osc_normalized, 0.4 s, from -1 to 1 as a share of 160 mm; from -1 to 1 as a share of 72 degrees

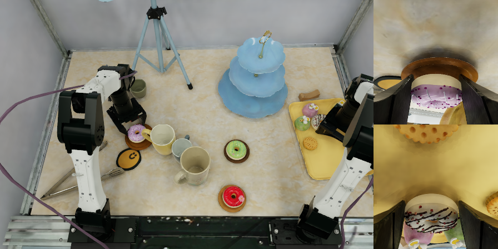R 364 -443 16, -1 0 -100, -72 69 0, 68. L 345 240 23, -12 -5 -99, 58 -82 -3, 59. Camera -172 9 979, 49 4 -87, 1 -100 -4

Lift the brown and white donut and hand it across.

[0.000, -0.013, 0.004, 0.000, 0.000, 0.000, -0.52, -0.001, -0.002, -0.002, 0.000, 0.000, 0.000, -0.77]
